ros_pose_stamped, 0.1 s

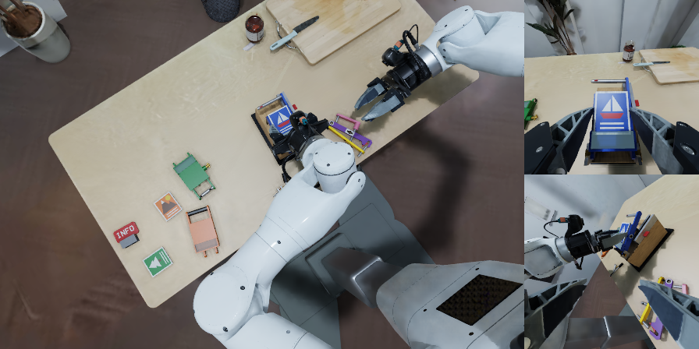R 411 -151 172, -4 91 -42, 51 -34 -79, 78. L 502 21 128, 74 -3 -68, -5 -100 0, 55. Camera 304 207 903, 14 -9 -99, -52 -85 0
right_pose: {position: {x: 0.4112, y: -0.1508, z: 0.1725}, orientation: {x: -0.809, y: -0.236, z: -0.126, w: 0.523}}
right_gripper: {position: 0.0781}
left_pose: {position: {x: 0.5016, y: 0.0209, z: 0.1277}, orientation: {x: 0.915, y: -0.024, z: 0.403, w: 0.008}}
left_gripper: {position: 0.0550}

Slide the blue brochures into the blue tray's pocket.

right_pose: {position: {x: 0.4112, y: -0.1507, z: 0.1725}, orientation: {x: -0.809, y: -0.236, z: -0.127, w: 0.524}}
right_gripper: {position: 0.0786}
left_pose: {position: {x: 0.4956, y: 0.0207, z: 0.1259}, orientation: {x: 0.915, y: -0.025, z: 0.402, w: 0.008}}
left_gripper: {position: 0.0145}
